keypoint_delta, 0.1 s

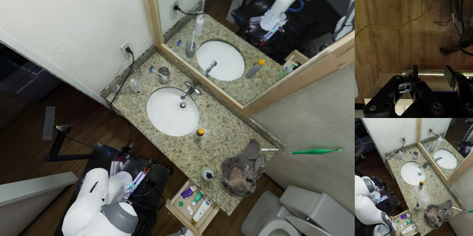R 13 1024 -527, -1 100 -1, -74 0 67, 51. Camera 1001, 0 97 23, 100 0 0

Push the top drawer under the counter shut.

R496530495498500506506500499
